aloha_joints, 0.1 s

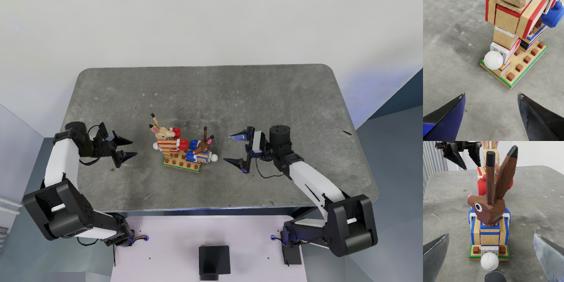R joints 16 76 38 8 -58 -28, 278 -73 185, 20 94 -26, 98 -21 -1, 85. L joints 23 84 61 -60 50 79, 296 284 149, 35 -69 -64, -86 -50 7, 53. Camera -90 -9 918, 48 0 -88, 0 -100 0
[0.397, 1.461, 1.063, -1.044, 0.873, 1.370, 0.61, 0.279, 1.324, 0.668, 0.138, -1.018, -0.484, 0.97]

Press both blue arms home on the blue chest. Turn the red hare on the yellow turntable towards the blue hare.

[0.408, 1.417, 1.028, -0.984, 0.837, 1.307, 0.61, 0.279, 1.325, 0.669, 0.136, -1.019, -0.485, 0.98]
